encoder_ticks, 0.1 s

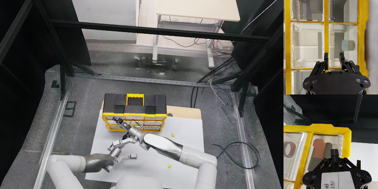R joints 59 20 -87 -94 -28 16 6, 457 200 284, 50 84 -20, 11 17 98, 0. L joints -49 43 118 -91 4 28 55, 437 105 102, 89 -46 -8, -10 -3 -99, 24. Camera 56 15 1346, 48 3 -87, 10 -99 2
2723,2271,1062,974,1730,2225,2119,0,1496,2536,3385,1009,2093,2365,2676,24

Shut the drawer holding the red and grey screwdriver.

2724,2269,1063,979,1730,2224,2120,0,1511,2505,3375,1033,2092,2390,2693,24
